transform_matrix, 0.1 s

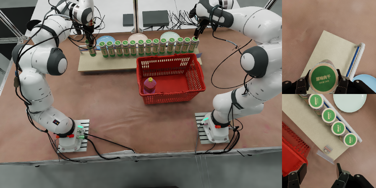R 539 -433 346, 0 0 -100, 71 -70 0, 66. L 594 372 278, -11 26 -96, 91 41 1, 54. Camera -293 11 1165, 44 -1 -90, -6 -100 -2
right matrix: 0.701 0.713 -0.004 0.539 0.713 -0.701 0.000 -0.433 -0.003 -0.003 -1.000 0.346; gripper: 0.066
left matrix: -0.398 0.911 -0.110 0.594 0.873 0.412 0.260 0.372 0.283 0.007 -0.959 0.278; gripper: 0.054

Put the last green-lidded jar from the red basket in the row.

right matrix: 0.700 0.714 -0.005 0.538 0.714 -0.700 0.000 -0.433 -0.003 -0.003 -1.000 0.346
left matrix: -0.534 0.833 -0.143 0.625 0.803 0.553 0.220 0.366 0.263 0.002 -0.965 0.251; gripper: 0.014
